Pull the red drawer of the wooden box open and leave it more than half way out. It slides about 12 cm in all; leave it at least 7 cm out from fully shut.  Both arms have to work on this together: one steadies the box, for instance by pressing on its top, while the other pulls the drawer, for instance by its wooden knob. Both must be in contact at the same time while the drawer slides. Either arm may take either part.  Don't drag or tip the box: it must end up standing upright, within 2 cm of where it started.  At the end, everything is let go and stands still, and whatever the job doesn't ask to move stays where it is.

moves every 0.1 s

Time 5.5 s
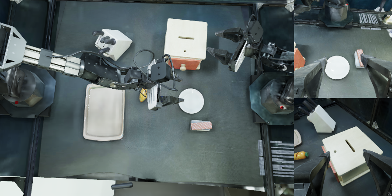C576 R557692349417533545550506586058 L534695307591541497501491400058

R499501501 L500502502499496500500
R497503503500499498500 L500505504498493500500
R493504507500498497500 L501508504495486500500
R494501507 L501509505495485501500
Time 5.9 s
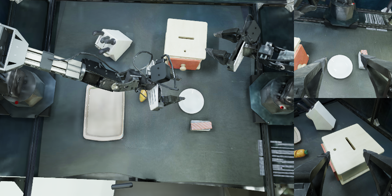C576 R556694350418536544549506587058 L534697309591541506511490401058

R491499510501498498500 L500513508493478501500
R485498513501497497500 L502516514491469500500
R482499517501496495500 L504518518490462500500
R480499519501496494500 L504518518490459500500
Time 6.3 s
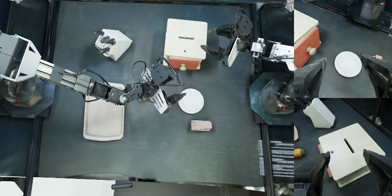C576 R552696354419542541547506588058 L534706315582546535547483414058

R480498519502495494500 L504520519490458500500
R480498518502495494500 L504518519491460500500
R481498517502496495500 L504517518492462501500
R484502515502496495500 L503513516493466501500
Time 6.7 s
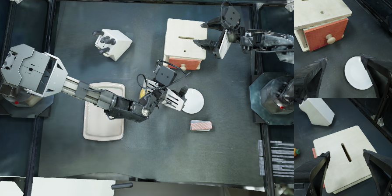C576 R546698359420548537543502590058 L534715322554553565583478449058

R487504513501497496500 L504510514493469500500
R491505510501498497500 L505507512494474499500
R493505507500498498500 L505504513495478499500
R495504505 L505501513496482499500
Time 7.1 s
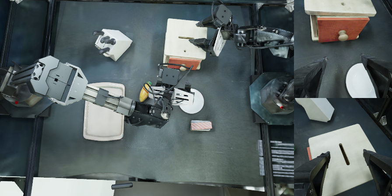C576 R544702362422553534540500592058 L534720325531559575595477479058

R496502504500499499500 L505499512497485499500
R497499503 L505496509498490498500
R498498503 L505494507499494498500
R498495503 L506492505500497498500
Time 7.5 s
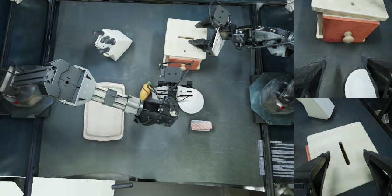C576 R543704362423554533539500592058 L534722327521561576597478491058

R498494503 L505490504
R498495503 L505490503
R498495503 L505490503
R498494503 L505490503
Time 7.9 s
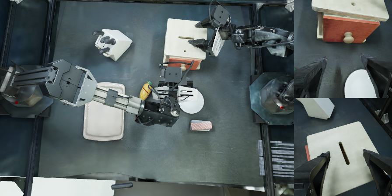C576 R543704362423554533539500592058 L534722327520561577597478492058

R498494502 L505490503
R498494503 L505491503
R498494502 L505490503
R498494503 L505490503
R498494502 L505490503
R498494502 L504490503
R498494502 L505491503
R498494503 L504490503
R498496502 L505492506
R498499502 L507493508
R498505501 L509497516
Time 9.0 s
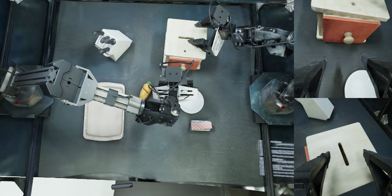C576 R543704363422553533539499592058 L534723328520561577597478492058

R499511500 L511500521
R500516499 L512501525501501497500
R500517498 L512501525501501497500
R500515498 L511501521501501497500
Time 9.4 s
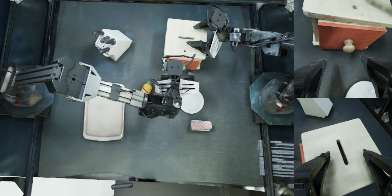C576 R543709363422553534539499592058 L536727335520561576597478492058

R500514497 L510500518
R499511497 L510497514
R501512496 L510496512501502497500
R502512495 L509494510501502498500
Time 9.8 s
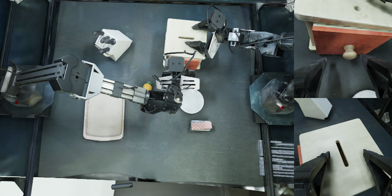C576 R542710364421550535540500591058 L538730339521561576597478491058

R503511495 L507493508
R504511494499499497500 L506491506
R504511495499499497500 L507489504501500497500
R504511495499499496500 L506489503501501497500
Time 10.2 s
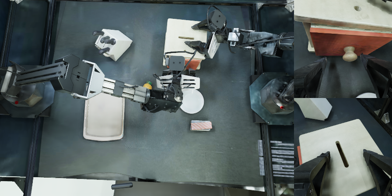C576 R541710364421549535541500591058 L538731340521561576597478491058

R504511494499499496500 L506489504
R504511494499499496500 L506489504501501497500
R504511494499499496500 L505489504
R504511495499499496500 L504489504
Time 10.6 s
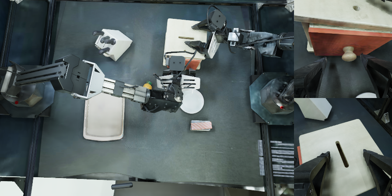C576 R541710364421549535541500591058 L539731339521561576597478491058

R504511494499498496500 L504489504
R504511494499498496500 L504489505
R504511494499498496500 L504489504
R504511494499499497500 L504489504
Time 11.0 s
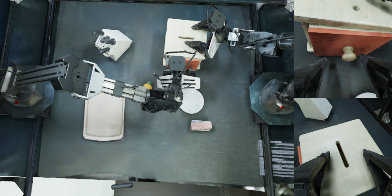C576 R541710364421550535540500591058 L539731339521561576597478491058

R504511495499499497500 L504489504
R504511494499499496500 L504489504
R505511494499499496500 L504489504
R505511494499499496500 L504489505
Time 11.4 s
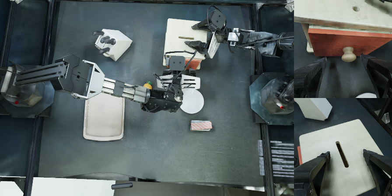C576 R541710364420549535541500591058 L539731340522561576597478490058

R504511494499499496500 L504490503
R504511494499499496500 L504490501
R504511494499499496500 L503491500
R504511494499499496500 L503492500
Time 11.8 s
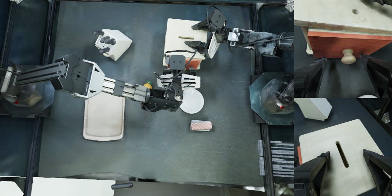C576 R541710364421549535541501591058 L539730341522560577597477490058

R504511494499498496500 L503492500
R505511494499499496500 L503492500
R505511494499498496500 L503491500
R505511494499499496500 L503491499
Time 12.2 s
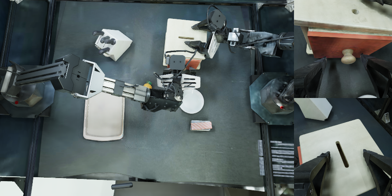C576 R541710364420549535541501591058 L539730341522560577597477490058

R504511494499499496500 L503492500
R505512494499499496500 L503492500
R505511494499499496500 L503492499
R505511494499499496500 L503492500
R505511494500498496500 L503492500
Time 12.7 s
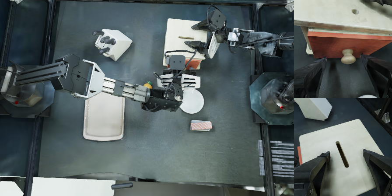C576 R541710364420549535541501591058 L539730341522560577597477490058

R505512494499499496500 L502492500500500498460
R505513494499499496500 L502493500500500499460
R505513494499499496500 L502494500499500499460
R505514494499499496500 L501496500500500499474
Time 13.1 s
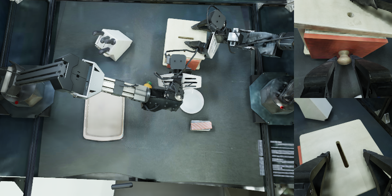C576 R541710364420549535541500591058 L540729340523560577597476490019

R505515494499499496500 L499498501500499500481
R505515494499499496500 L499498501500499500481
R506514494498499496500 L499498500500499500481
R506514494498499496500 L499498500
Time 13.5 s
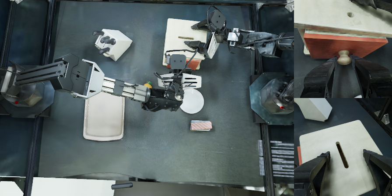C576 R541710364420548536541500591058 L540729340523560576597476490019

R506514494498499495500 L499498498
R506514494499499495500 L499497495
R506514494499499495500 L498498490
R506514494499499495500 L498498484
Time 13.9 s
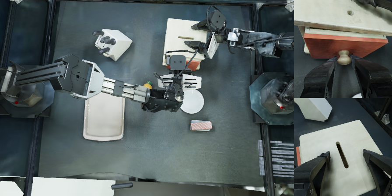C576 R541710364420548536541500591058 L540729339523561576597476490019

R506514494498499495500 L497499478
R506514494498499495500 L497498475
R507515494499498495500 L498498475
R507515494499498495500 L498498476
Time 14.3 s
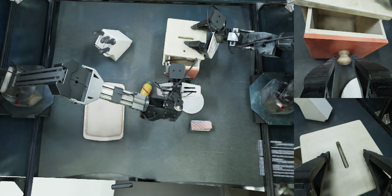C576 R541710364420548535540500591058 L539729331522561576597476490019

R507514494499499495500 L499498479
R507515494498499495500 L499499482
R506514495499499495500 L499499485
R506514494499499495500 L499498488
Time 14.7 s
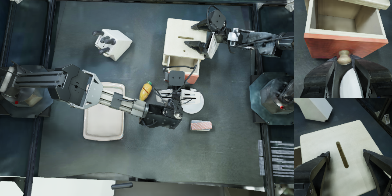C576 R541710364420548535540501591058 L538728326522561576597477491019

R507515494499499495500 L500499490
R507515494499499495500 L501499492
R507515494498499495500 L501499495
R507515494498499495500 L501499496
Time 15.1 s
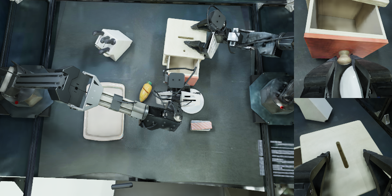C576 R541710364420548535541501591058 L538728324522561576597477491019

R507515494498499495500 L500499496
R506514494499499495500 L501499496
R507515494499499495500 L501499497
R507515494499499495500 L501499498
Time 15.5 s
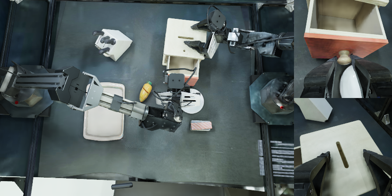C576 R541710364420548535541501591058 L538728324522561576597477491019

R506514494499499495500 L501499498
R507515494499499495500 L501500497
R507515494498499494500 L501499498
R507515494498499495500
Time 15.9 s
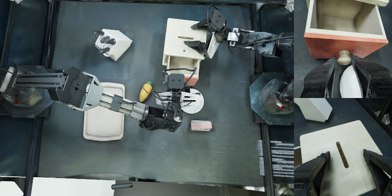C576 R541710364420548535541501591058 L538728324522561576597477491019

R507515494499499495500 L501499498
R507515494499499495500 L501499498
R507514494499499495500 L501499497
R507515494498499495500 L501500497
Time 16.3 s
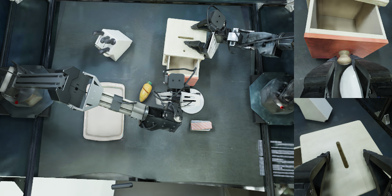C576 R541710364420548535541500591058 L538728324522561576597477491019

R507512494498499495500 L501500497500501499539
R507508493499499495500 L501499498501501499539
R510499493499499495500 L500500497500501500531
R513490493499499496500 L499501497500500500511
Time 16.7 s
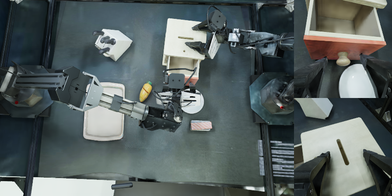C576 R542710363421552534540501592058 L538728324522560577597476491056

R518481491500499497500 L499499494
R522475491 L498497492
R527476490503499499500 L496491485
R530480489503499499500 L495485480
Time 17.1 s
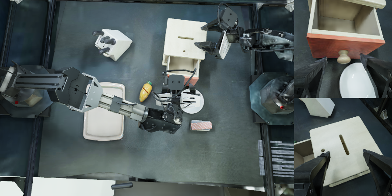C576 R550702359422553533540503591058 L537726322521560577597476491056

R531485489503498499500 L494479475
R529488489503498498500 L494476474
R525492490502499498500 L495479477
R521495492 L495482481
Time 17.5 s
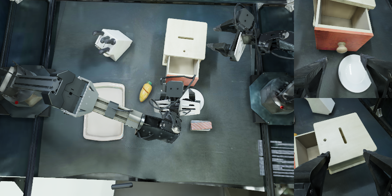C576 R559698355422553533539501592058 L535720315522559577597476491056

R515497495 L496487487
R511499497 L498490490
R505500498 L499494494
R503501500 L499496496
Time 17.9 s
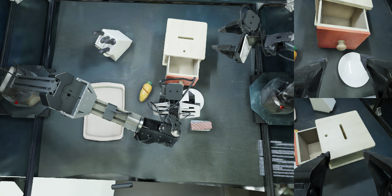C576 R562697354422553533538500592058 L535717313522559577597476492056

L499497496
R501502501 L499498496
L499498496
L499498496
L499498496
L499498496
L499498496
L499499497
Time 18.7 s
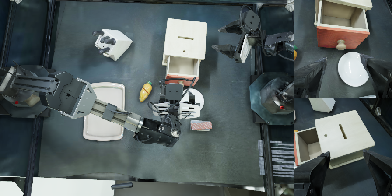C576 R562697354422553533539500592058 L535717312522560577597475491056

L499499498
L499500498
hold
hold
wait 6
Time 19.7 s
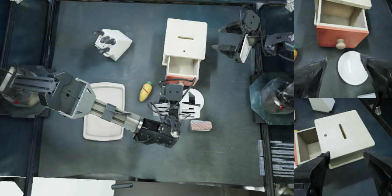C576 R562697354422553533539500592058 L535717312522560577597475491056

hold
hold
hold
hold
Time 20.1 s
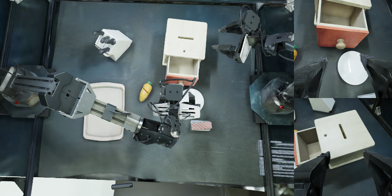C576 R562697354422553533539500592058 L535717312523560577597475491056

hold
hold
hold
hold
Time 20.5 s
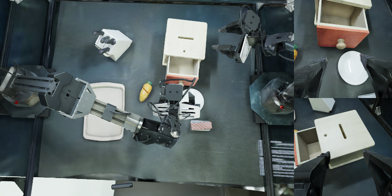C576 R562697354422553533539500592058 L534717312522560577597476491056

done
